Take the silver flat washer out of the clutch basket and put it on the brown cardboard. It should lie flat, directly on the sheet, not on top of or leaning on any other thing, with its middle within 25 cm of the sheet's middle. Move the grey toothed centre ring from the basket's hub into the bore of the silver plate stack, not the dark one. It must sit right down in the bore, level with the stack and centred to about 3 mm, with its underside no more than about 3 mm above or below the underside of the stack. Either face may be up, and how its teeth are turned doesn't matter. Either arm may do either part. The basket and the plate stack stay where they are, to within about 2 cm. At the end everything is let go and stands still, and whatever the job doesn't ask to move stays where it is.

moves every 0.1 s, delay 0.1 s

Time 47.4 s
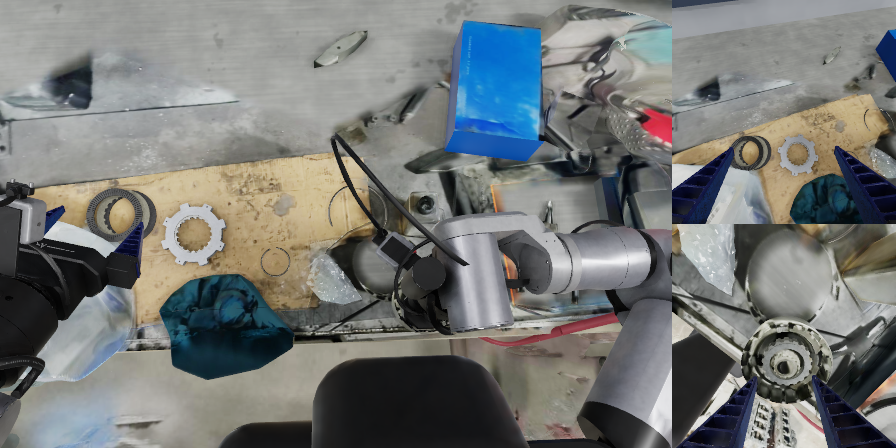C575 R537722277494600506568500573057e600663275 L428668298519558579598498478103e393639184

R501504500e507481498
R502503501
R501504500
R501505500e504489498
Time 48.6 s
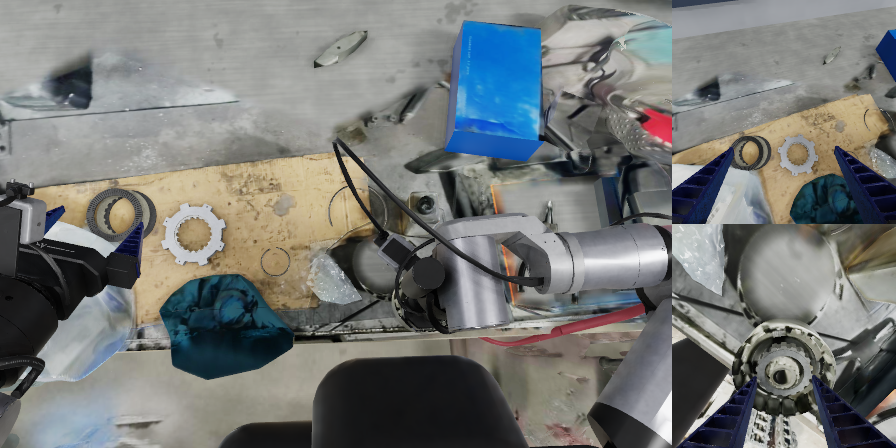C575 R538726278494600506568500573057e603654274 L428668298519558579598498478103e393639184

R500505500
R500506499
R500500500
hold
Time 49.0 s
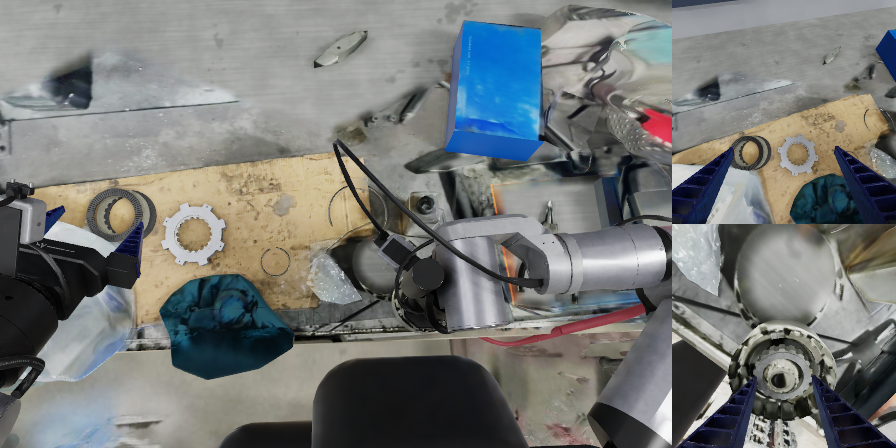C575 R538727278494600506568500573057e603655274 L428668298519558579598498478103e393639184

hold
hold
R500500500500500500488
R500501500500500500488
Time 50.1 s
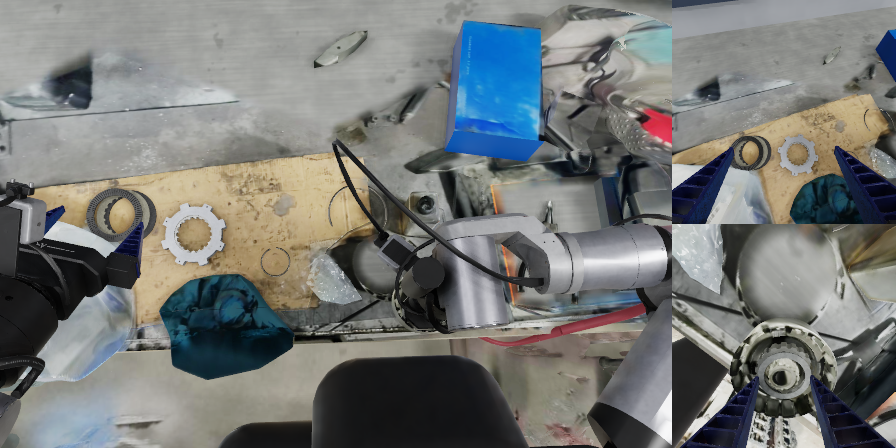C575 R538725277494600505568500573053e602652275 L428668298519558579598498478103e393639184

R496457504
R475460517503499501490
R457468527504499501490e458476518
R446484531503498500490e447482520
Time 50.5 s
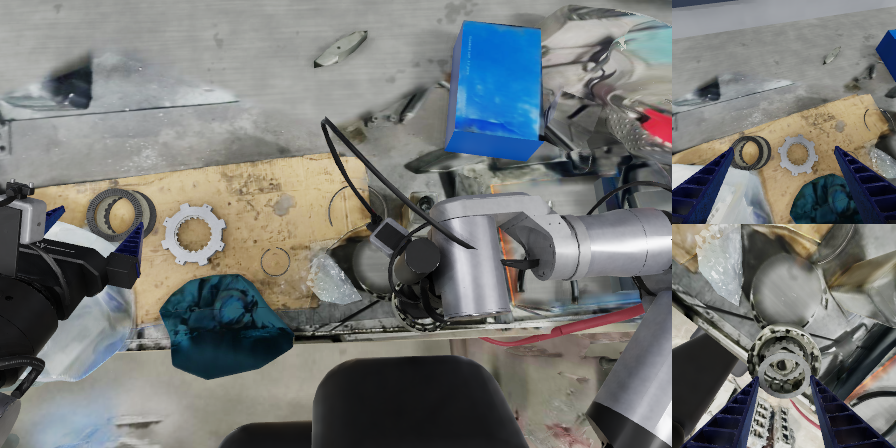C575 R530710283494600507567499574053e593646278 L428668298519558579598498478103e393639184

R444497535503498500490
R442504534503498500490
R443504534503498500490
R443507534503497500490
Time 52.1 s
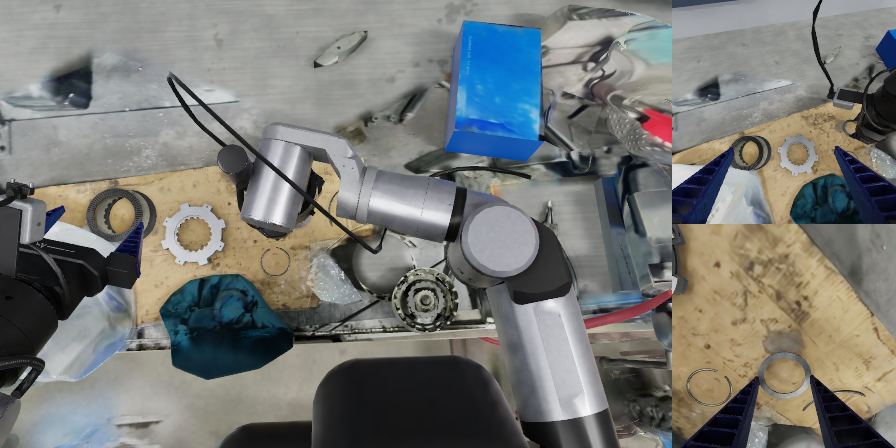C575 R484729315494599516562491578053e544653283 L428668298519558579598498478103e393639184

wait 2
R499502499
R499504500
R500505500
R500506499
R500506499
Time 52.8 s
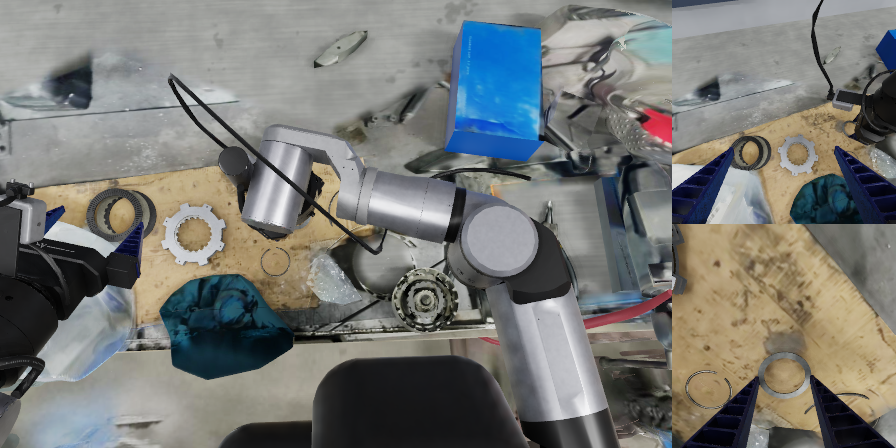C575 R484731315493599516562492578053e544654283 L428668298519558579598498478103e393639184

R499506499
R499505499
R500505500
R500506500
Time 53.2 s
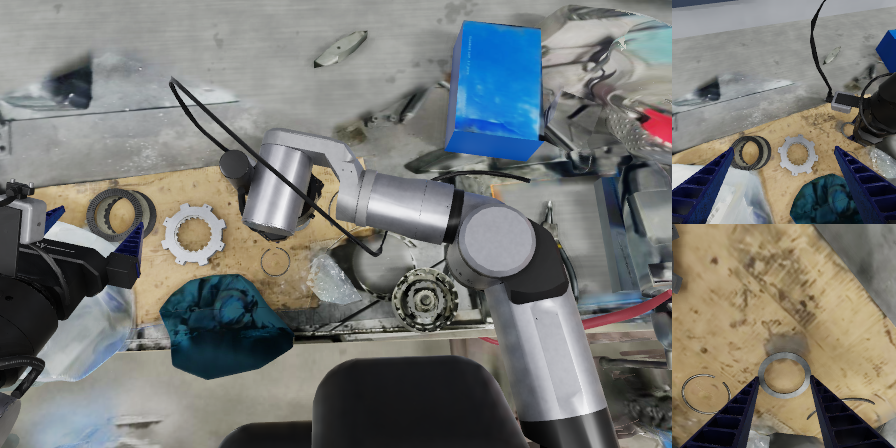C575 R484733315493599516562492578053e544655283 L428668298519558579598498478103e393639184

R500506500
R500506499
R500500500
hold
R500500500
hold
R500499500500500500515
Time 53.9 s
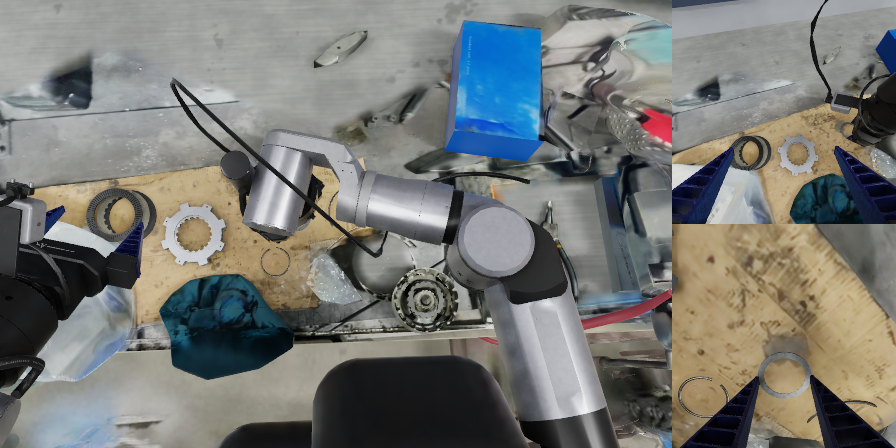C575 R484733315493599516562492578053e544655283 L428668298519558579598498478103e393639184

R500499500500500500515
R500499499500500500511
hold
hold
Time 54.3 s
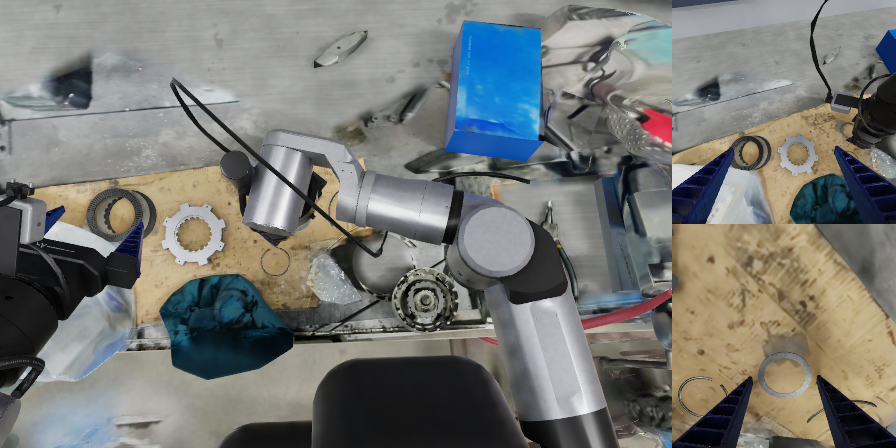C575 R484733315493599516562492578066e544655283 L428668298519558579598498478103e393639184

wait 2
R500493499
R500486498
R502470494
R505459489
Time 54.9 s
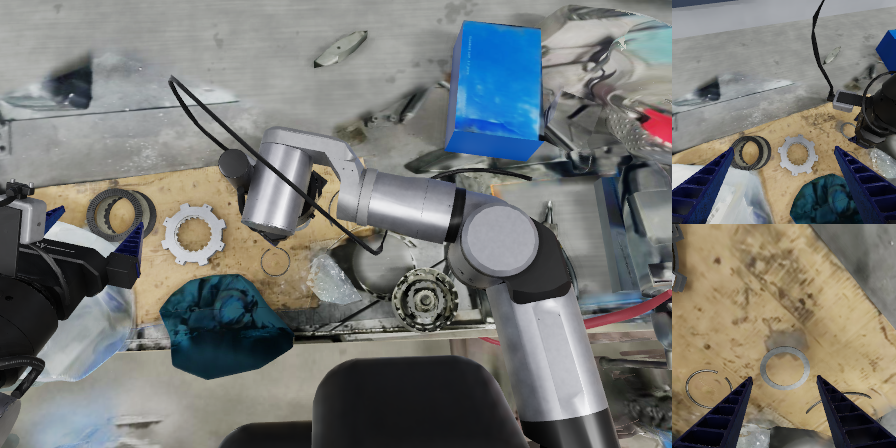C575 R485727314494599515563492578066e548651283 L428668298519558579598498478103e393639184

R518456480501496502500
R532460472501493503500
R545472466500486505500
R550483462500480508500
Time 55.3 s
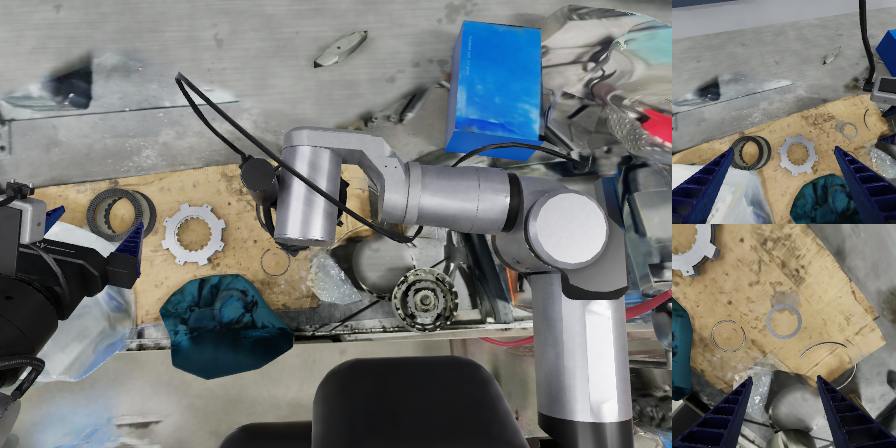C575 R497711304488598515555494583066e565644283 L428668298519558579598498478103e393639184

R554492461500480508500
R554494460500482508500
R554498461500481508500
R554500463501479509500
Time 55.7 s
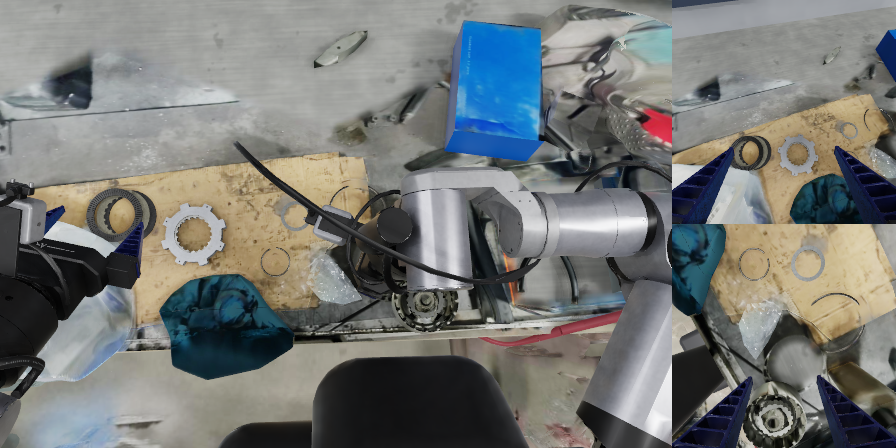C575 R519708288472596510530499595066e597644275 L428668298519558579598498478103e393639184

R549512468500485506500e566511452
R544523474500492503500e551510452
R529530484500496502500
R517533494
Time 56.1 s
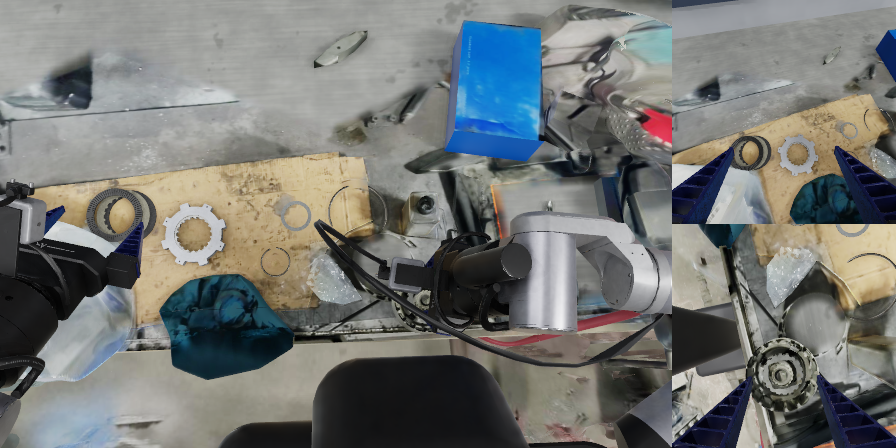C575 R536715278465593507515499599066e618647260 L428668298519558579598498478103e393639184

R508526497
R505518498
R502508499
R501503499
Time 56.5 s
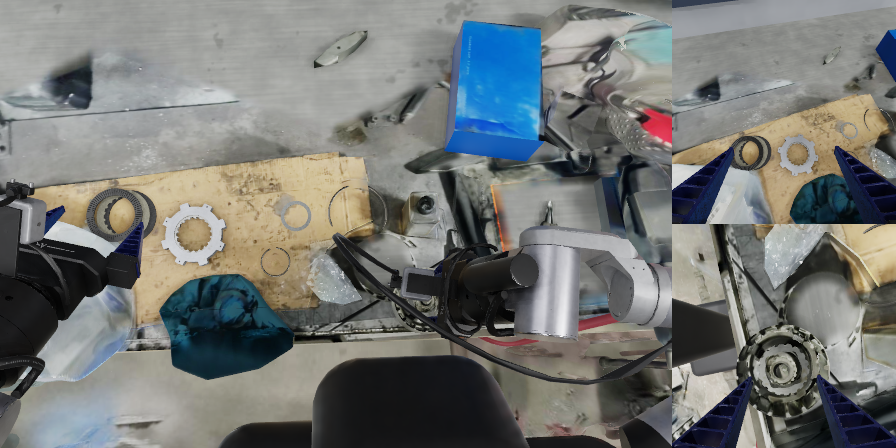C575 R538723278465593506515499599066e622650256 L428668298519558579598498478103e393639184

hold
hold
R499503500
R499505500
R499504499
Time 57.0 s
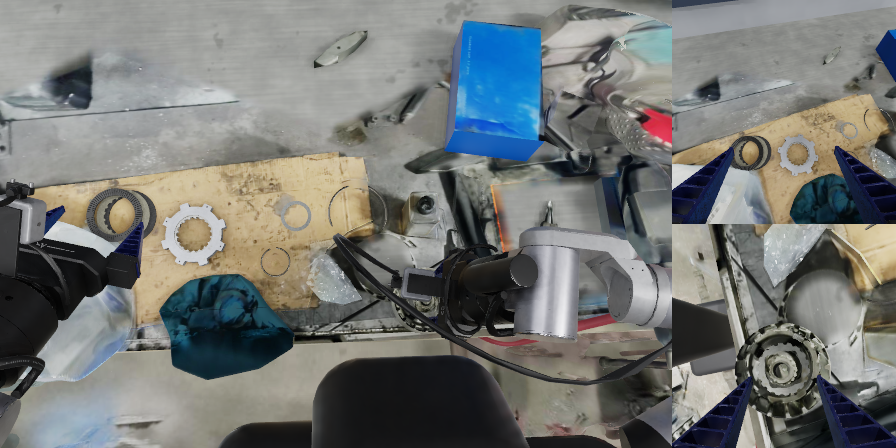C575 R538724278465593506515499599066e622650256 L428668298519558579598498478103e393639184

R499504499
R498505500
R498505499
R499505499
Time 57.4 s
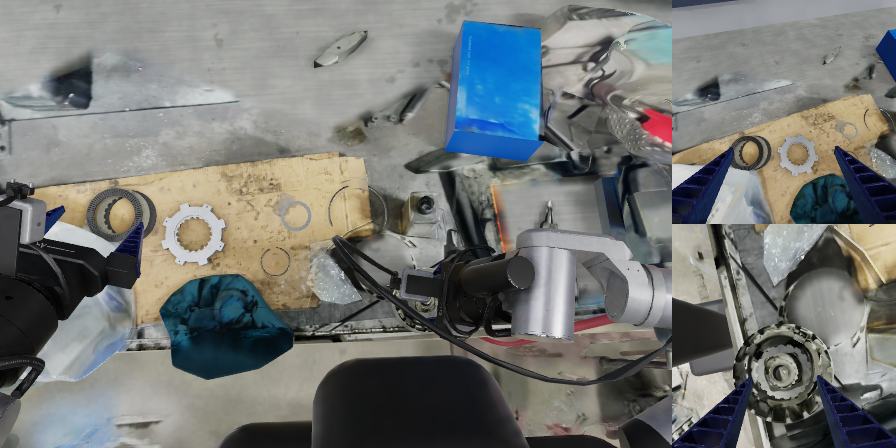C575 R538725278465593506515499599066e621651256 L428668298519558579598498478103e393639184

R499505500
R499506500
R499504500
R500504500
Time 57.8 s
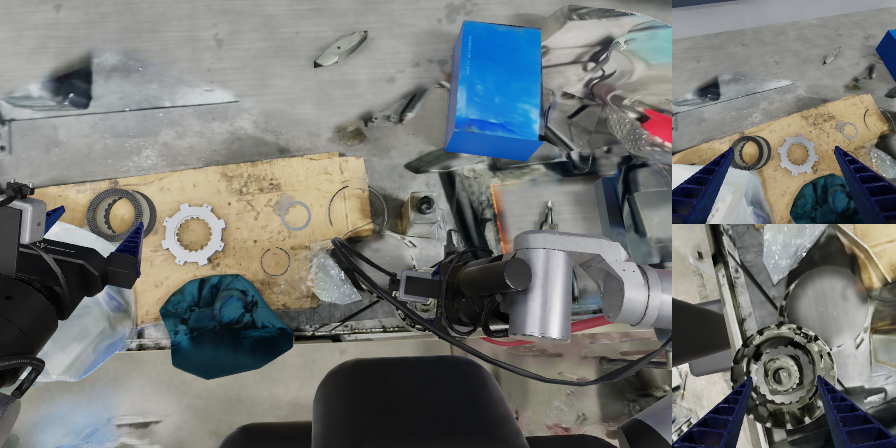C575 R538727278465593506514499599066e621652256 L428668298519558579598498478103e393639184

R499505500
R499505500
R499502500499500500479
R500501500500500500479
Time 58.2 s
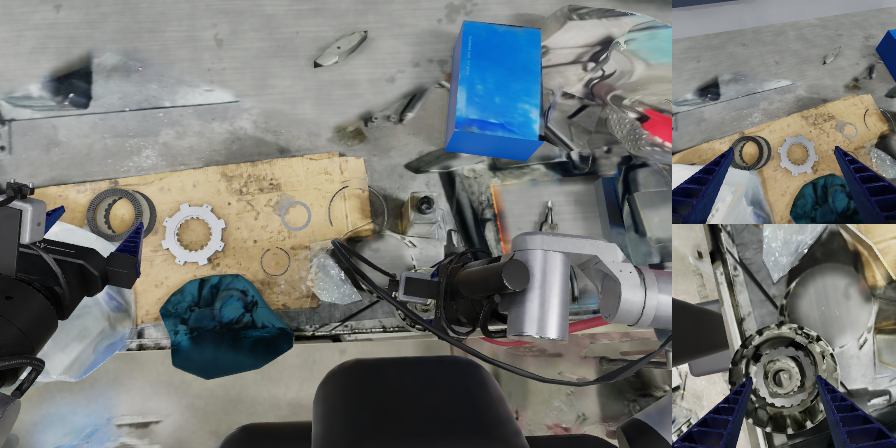C575 R538728278465593506515500599058e621653256 L428668298519558579598498478103e393639184

R500500500500500500487
R500500500500500500488
R500500500500501500488
hold
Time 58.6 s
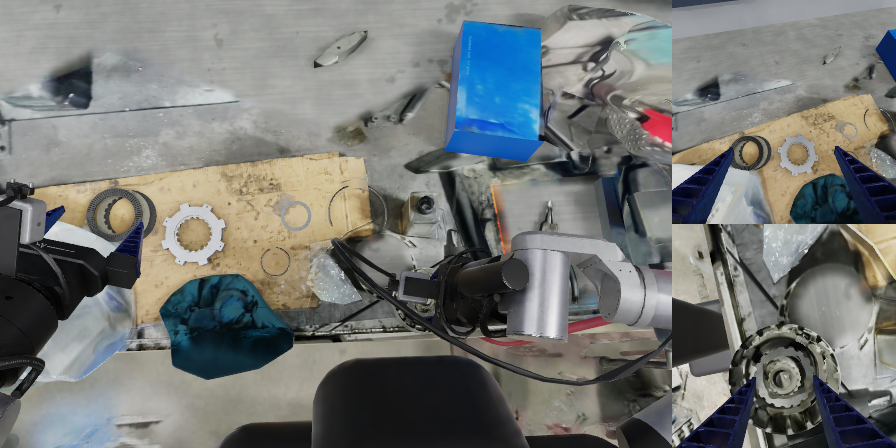C575 R538728278465593506515500599058e621653256 L428668298519558579598498478103e393639184

hold
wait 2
R500494500 L497497500
R500487500 L495494500
R499472502 L490488500
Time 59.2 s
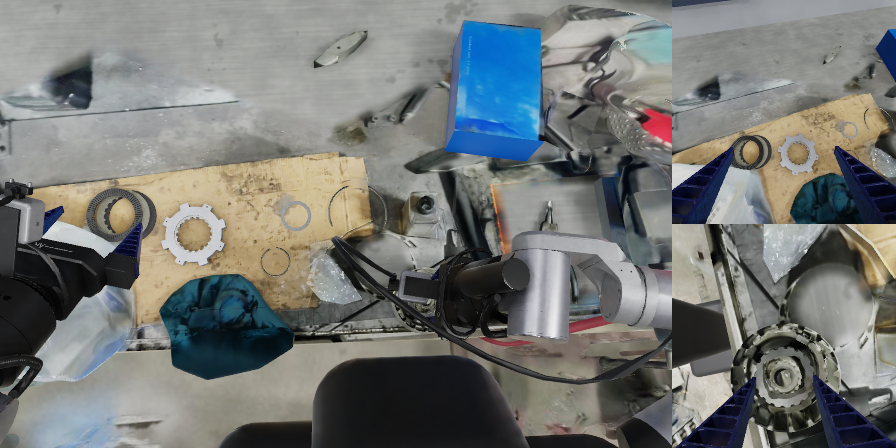C575 R538726277465593505515500599058e621651257 L427667298519559579598498478103e393639184

R499461502 L486484500
R480458509 L483480500
R461460514 L482479500e495508507
R445474515503502503490 L483479500e494508509
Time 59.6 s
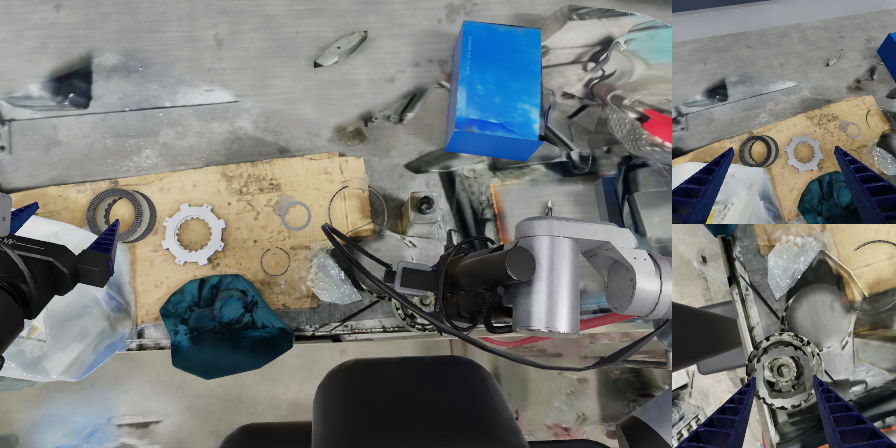C575 R531711279465594505516500599058e614648263 L420660298519559579598499478103e393640185

R440487518504505504490 L485481500
R439497515503504503490e442514538 L489486500
R438500516502503502490e439515532 L492489500
R438501515501503502490 L497495500
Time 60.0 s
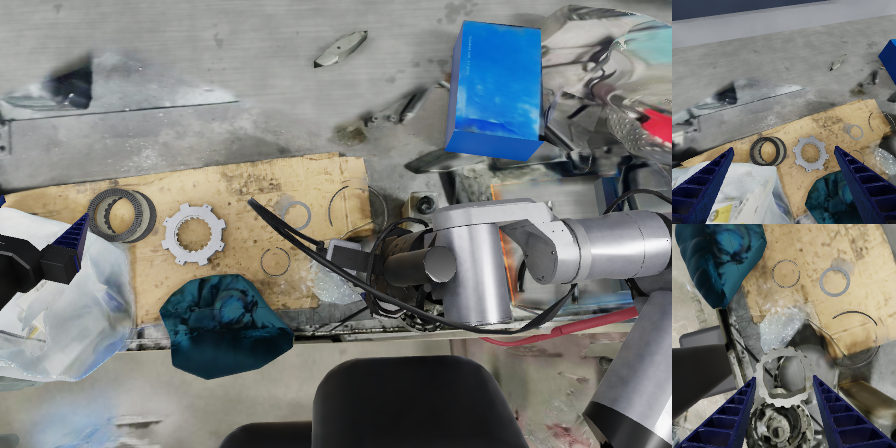C575 R506708286462592512521496598058e593651279 L416655298519559579598498478103e391642188

R439501517502504502490 L499497501
R439501516502504502490 Le496507506
R438501516502504502490 Le496508506
R438501517502504502490
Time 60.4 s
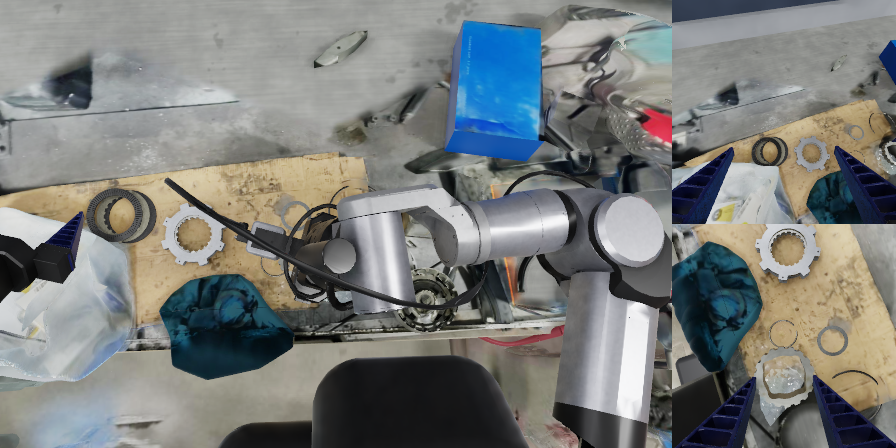C575 R480709293460590517526494596058e568653285 L415654298519558579598498478103e391642189

R438501517502504502490e441506496
R439503518503505502490e442506491
R439505517503506503490
R446512517502505502490
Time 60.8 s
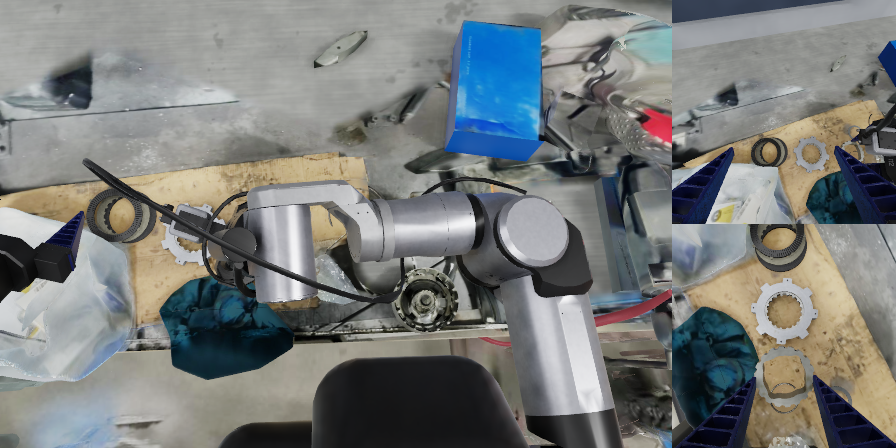C575 R454711300458588523533491594058e546655283 L415654298519558579597498478103e391643189

R453518516501503501490
R470524513
R484527509 Le497506504
R495523506e493502496 Le497506504
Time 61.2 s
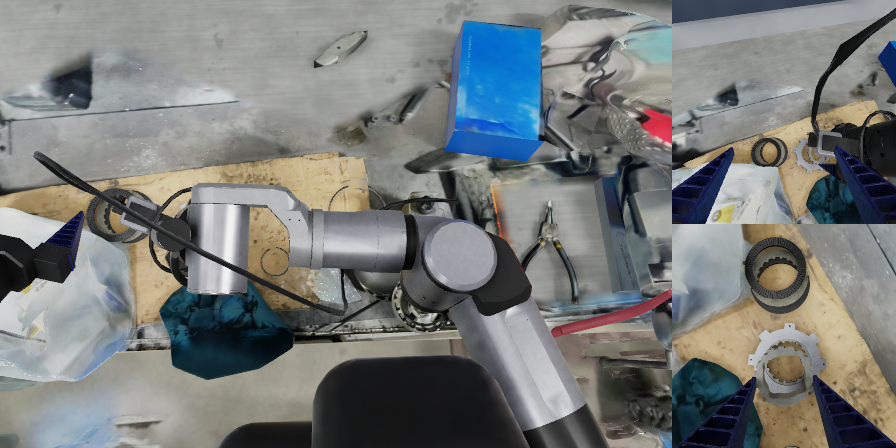C575 R441720305457587525535491593058e532657277 L415654298519559579598498478103e390643189

R498516503e498498499
R501505504
R501501502
hold
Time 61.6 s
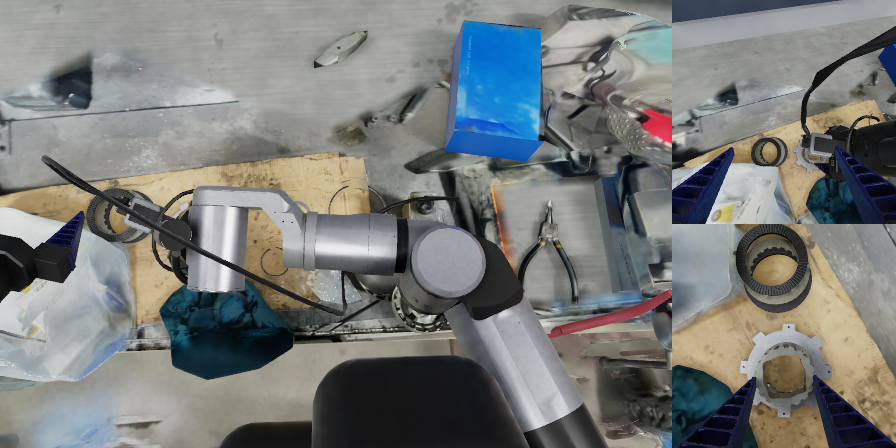C575 R440724306458587525535491593058e530657277 L415654298519558579598498478103e390644190

hold
hold
hold
R500502501
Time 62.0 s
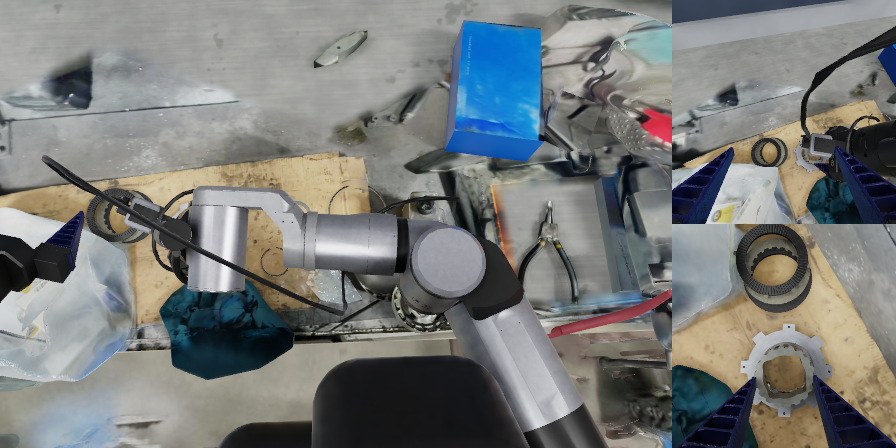C575 R440724306458587525535491593058e531657277 L415654298519558579598498478103e390644190

R500504501
R500505502
R500505502
R500506501e502496501
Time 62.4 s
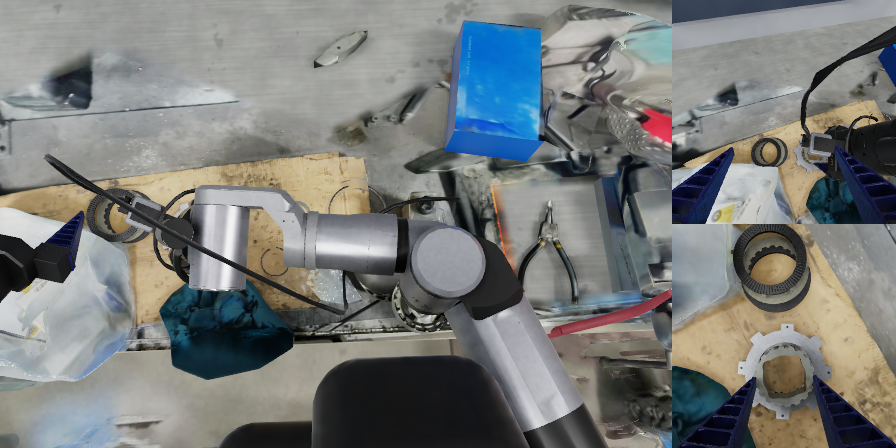C575 R441725306458587525535491593058e531657277 L415654298519558579598498478103e390645190

R500506501499500501490e502495501
R502504504
R502504503
R500505500
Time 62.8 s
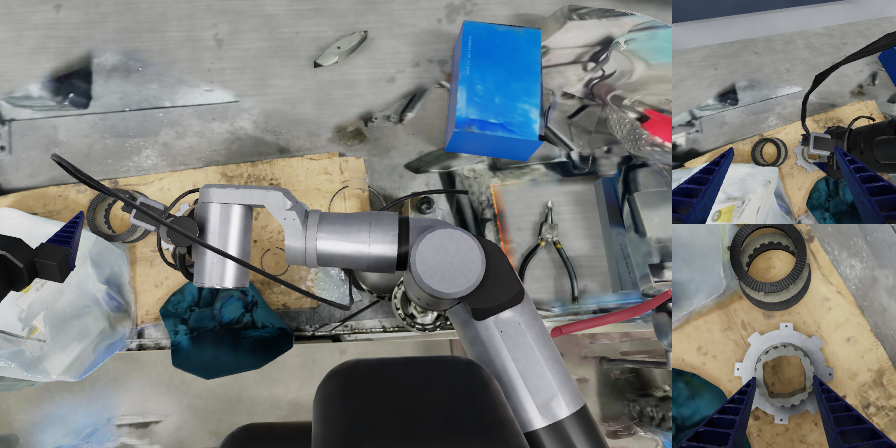C575 R441727307457587524535492593058e531657277 L415654298519558579598498478103e390645190

R500505500
R499505500
R499505500e498495499
R500505500e498494499
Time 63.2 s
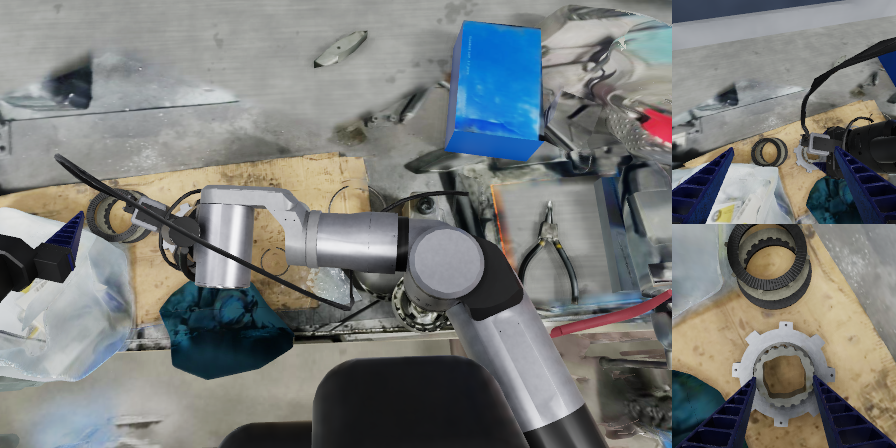C575 R440729306456587523535493593058e531657277 L415654298519558579598498478103e390645190

R501503503
R500502501
hold
hold
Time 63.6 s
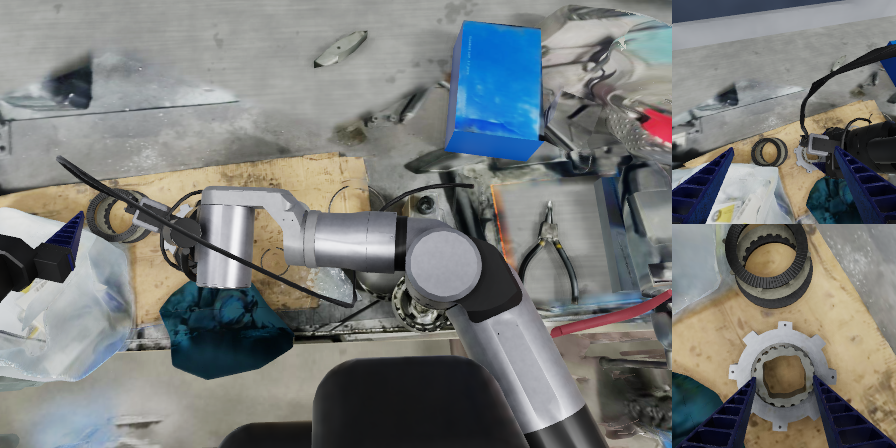C575 R441730307457587524535492593058e531656277 L415654298519558579598498478103e390645190

hold
R500501500500500500514
R500501500501500500511
R500500500501500500508
hold
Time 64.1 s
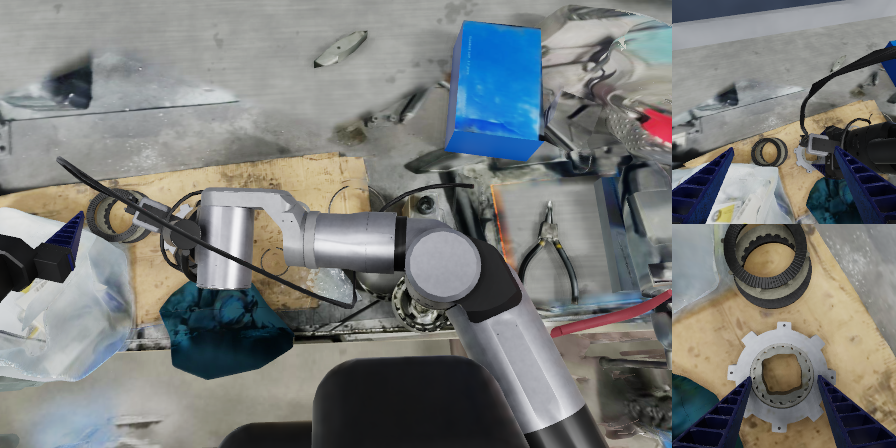C575 R441730307457587525535491593068e531656277 L415654298519558579598498478103e390645190

hold
hold
R500494499
R501489499
R501477498500500500512
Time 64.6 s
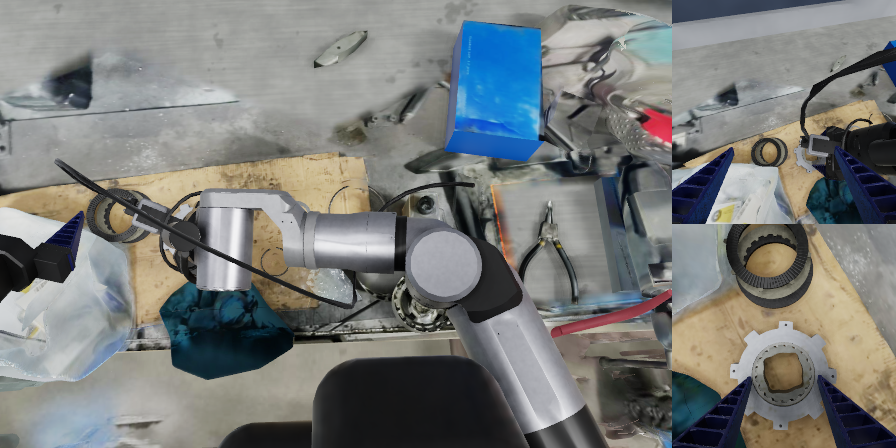C575 R441728307457587525535491593068e531654277 L415654298519558579598498478103e390645190

R502468497500500500512
R502466496500500501507
R504470496
R503480497
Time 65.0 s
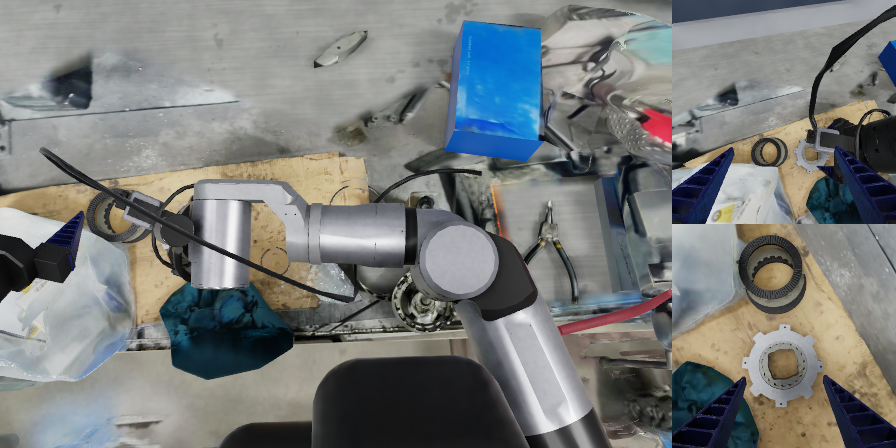C575 R442716305457587524535492593079e533649278 L415654298519558579598498478103e390645190

R502487498
R502494498
R500497499
hold
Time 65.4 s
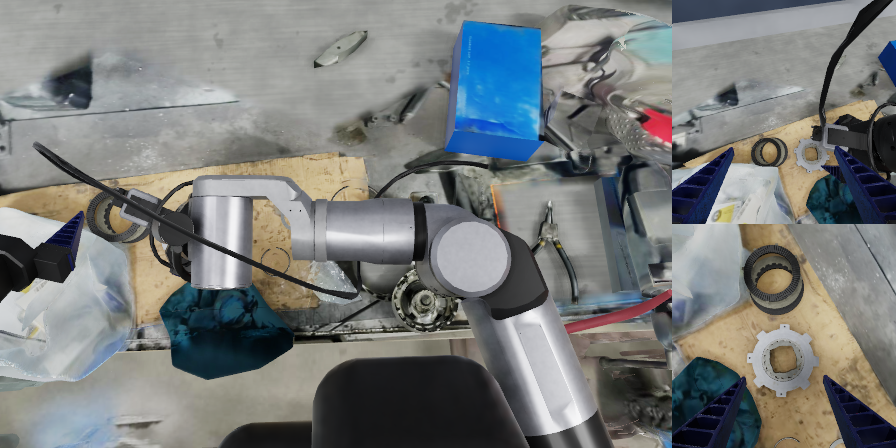C575 R443712305457587524535491593079e534646278 L415654298519558579598498478103e390645190

hold
hold
hold
hold
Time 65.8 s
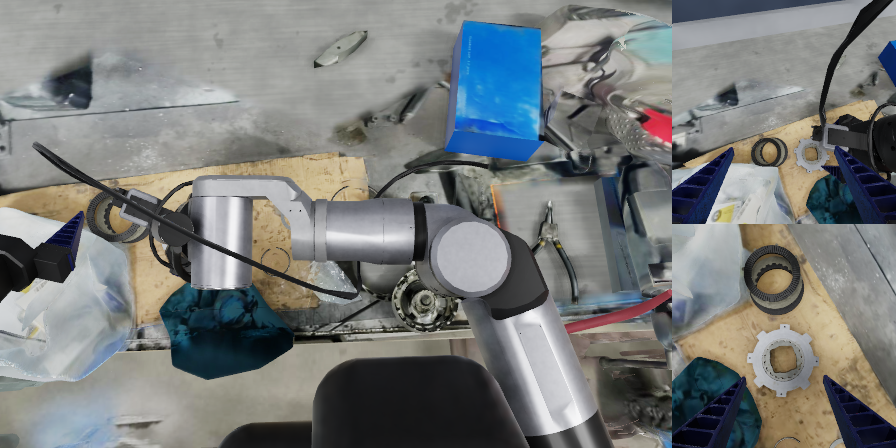C575 R443712305457587524535491593079e534646278 L415654298519558579598498478103e390645190

hold
hold
hold
hold
